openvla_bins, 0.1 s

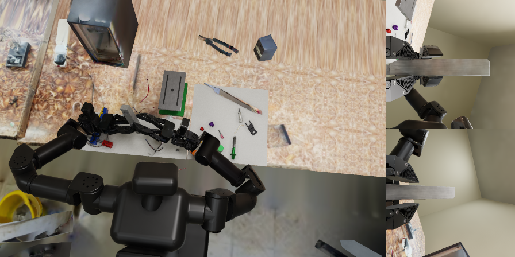R -238 -34 1271, -91 -36 -19, 21 -82 53, 37. L -253 -12 1309, 95 6 -29, -21 82 -53, 26. Camera 1445, 0 -28 -96

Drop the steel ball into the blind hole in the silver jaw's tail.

133 130 130 130 129 128 93 128 128 128 128 128 128 0
